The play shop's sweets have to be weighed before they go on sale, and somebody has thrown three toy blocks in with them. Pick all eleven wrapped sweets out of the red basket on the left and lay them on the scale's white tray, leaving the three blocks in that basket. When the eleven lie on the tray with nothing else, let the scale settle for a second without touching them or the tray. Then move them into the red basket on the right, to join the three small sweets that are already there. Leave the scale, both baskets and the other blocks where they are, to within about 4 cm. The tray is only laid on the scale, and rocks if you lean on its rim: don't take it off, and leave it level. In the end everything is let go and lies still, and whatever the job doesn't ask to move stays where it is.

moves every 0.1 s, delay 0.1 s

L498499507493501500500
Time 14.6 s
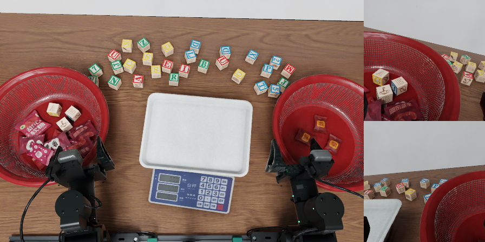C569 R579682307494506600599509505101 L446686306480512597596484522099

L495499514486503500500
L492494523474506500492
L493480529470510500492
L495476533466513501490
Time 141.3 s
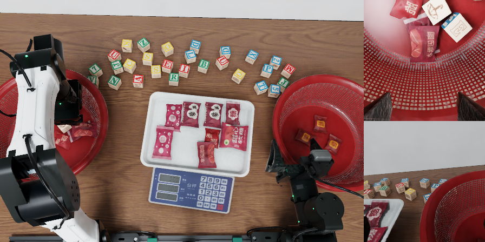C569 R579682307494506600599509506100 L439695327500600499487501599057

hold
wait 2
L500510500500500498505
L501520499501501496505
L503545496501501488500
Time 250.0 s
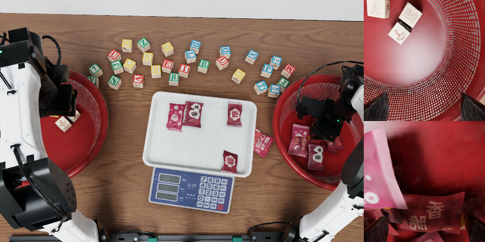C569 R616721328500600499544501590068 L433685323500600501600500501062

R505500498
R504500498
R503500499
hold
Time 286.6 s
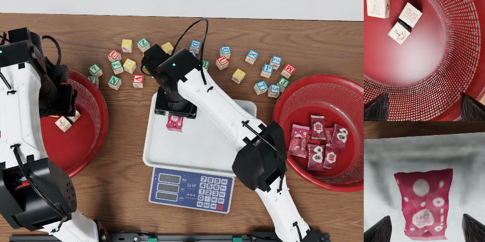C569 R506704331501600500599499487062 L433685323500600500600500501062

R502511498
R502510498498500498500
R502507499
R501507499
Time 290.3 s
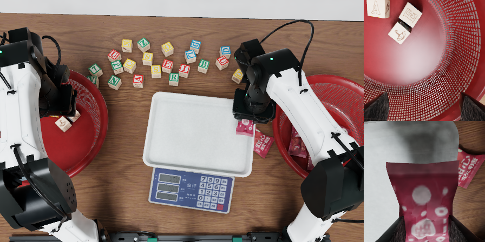C569 R557693323502600494598497481037 L433685323500600500600500501062

R585482488507492502500
R584489488507491501500
R582495487506491500500
R564521489505490499500
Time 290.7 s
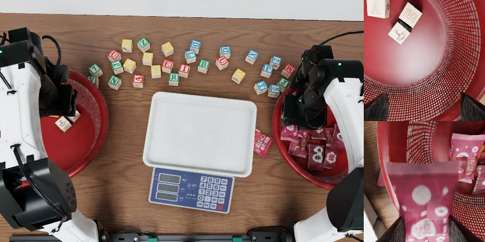C569 R586692319499600494598499479037 L433685323500600500600500501062

R546543492505490499500
R522552491503491500500
R508550493502493500500
R503536495501495500500
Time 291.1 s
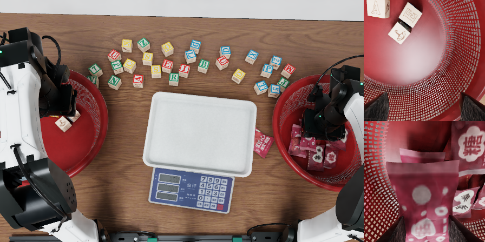C569 R601708318500600498599499484037 L433685323500600500600500501062

R501523496501497500500
R502507500502498500514
R503499501503499500514
R503495502503499500509
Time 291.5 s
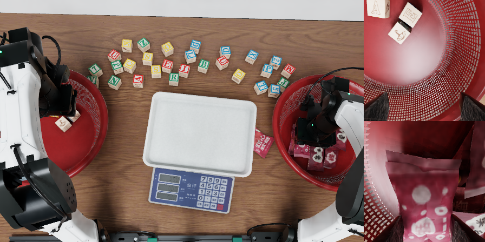C569 R601718316500600497599500486045 L433685323500600500600500501062

R502495502503499500500
R503494502503499500500
R503494502503499500500
R502495502503499500500
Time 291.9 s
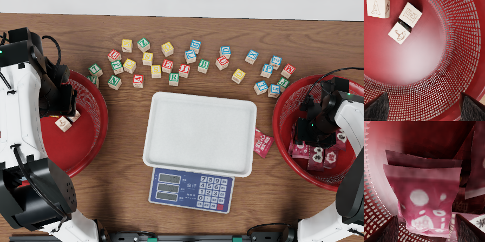C569 R601718316500600497599500487050 L433685323500600500600500501062

R501495502
R500495501
R500494501
R500495502
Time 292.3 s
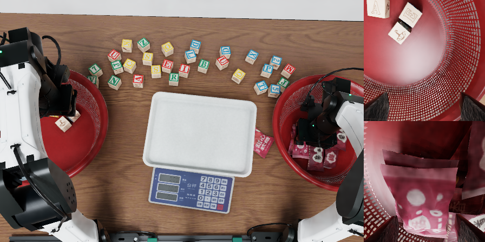C569 R601718316500600498599500488050 L433685323500600500600500501062

R500497501
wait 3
R500492501
R500485500
R511472505501498500495
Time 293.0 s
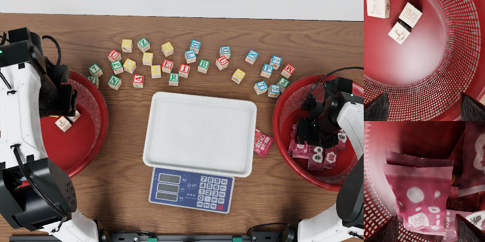C569 R602716316500600499599500488050 L433685323500600500600500501062

R523461512502496499495
R541468521504492499487
R551483522504487499490
R556497519501483500487
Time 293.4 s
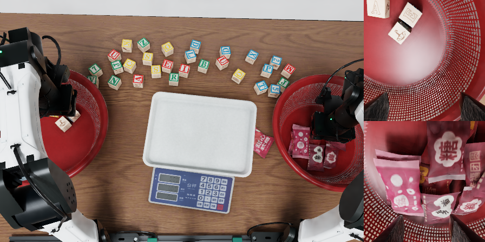C569 R610706318501600501599499489038 L433685323500600500600500501062

R555506516497480501487
R555505517497478501487
R556504519499478500487
R552504517499480500488
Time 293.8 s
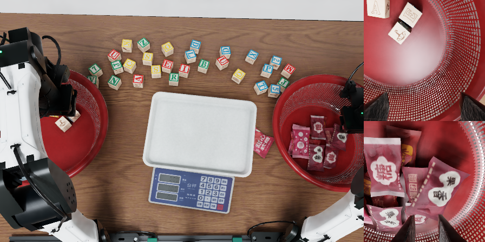C569 R630705323500600501600500504018 L433685323500600500600500501062

R548505515499483500492
R534506511498487501500
R524506509498490501500
R517506507498493501500
